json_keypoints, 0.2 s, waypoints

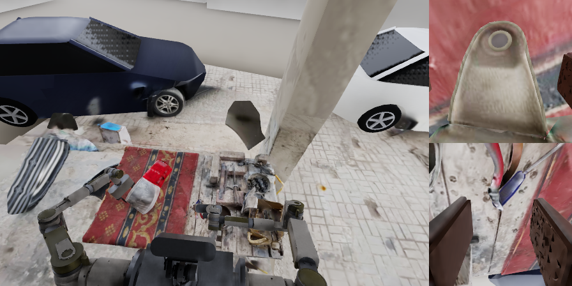R 446 13 139, 41 26 -87, -13 97 22, 36. L 526 543 33, 0 -15 -99, 88 -47 7, 84. Camera -85 -65 1345, 67 3 -74, 9 -100 3
{"right": {"points": [396.7, -18.3, 243.5, 449.7, -14.1, 132.3, 442.2, 40.1, 144.9]}, "left": {"points": [525.9, 560.7, 151.9, 571.3, 517.9, 37.0, 480.0, 567.2, 29.6]}}

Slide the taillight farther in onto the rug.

{"right": {"points": [397.0, -18.5, 243.4, 450.7, -13.6, 132.7, 442.6, 39.6, 144.9]}, "left": {"points": [526.1, 560.5, 152.0, 554.1, 527.2, 35.6, 497.3, 558.0, 31.1]}}
